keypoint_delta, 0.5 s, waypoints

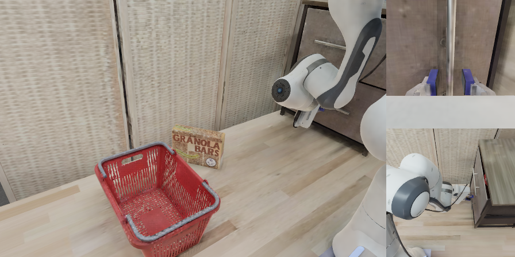R 495 404 883, 77 37 52, -30 93 -22, 33. Camera 544, 1 51 86, 100 -3 0

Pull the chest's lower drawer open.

R508504505492526495509473508
